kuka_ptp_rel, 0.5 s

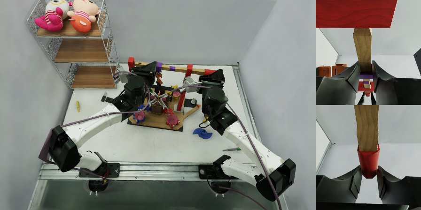R joints 33 62 54 7 41 -89, 345 -240 375, 99 -13 0, 0 0 100, 30. L joints -44 81 66 14 -37 -90, 385 43 375, 99 -12 0, 0 0 100, 25. Camera -160 31 953, 51 -2 -86, 1 -100 3

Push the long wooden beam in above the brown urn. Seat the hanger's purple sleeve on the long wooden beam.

R: PTP_REL {A1 0.49, A2 0.39, A3 0.19, A4 0.20, A5 0.49, A6 0.01}
R: GRIP(0.0)
L: PTP_REL {A1 0.00, A2 0.00, A3 0.00, A4 0.12, A5 0.05, A6 0.00}
L: GRIP(24.6)
